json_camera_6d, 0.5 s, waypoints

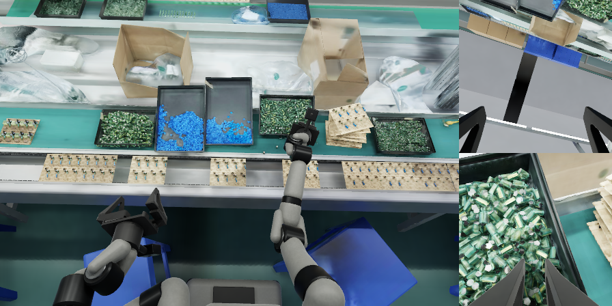R 304 -111 1216, 29 -48 83, 94 32 -14, 18. L -214 105 714, -1 -65 76, -95 24 19, 89. Camera 1064, 2 -47 -88
{"right": {"position": [0.304, -0.111, 1.216], "rotation": [0.194, -0.816, -0.544, 0.938, 0.316, -0.140], "gripper": 0.018}, "left": {"position": [-0.214, 0.105, 0.714], "rotation": [0.309, 0.718, 0.624, -0.951, 0.243, 0.191], "gripper": 0.089}}

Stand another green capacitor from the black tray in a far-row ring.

{"right": {"position": [0.309, -0.112, 1.215], "rotation": [0.191, -0.817, -0.545, 0.938, 0.315, -0.144], "gripper": 0.019}, "left": {"position": [-0.214, 0.105, 0.714], "rotation": [0.309, 0.718, 0.624, -0.951, 0.243, 0.191], "gripper": 0.089}}
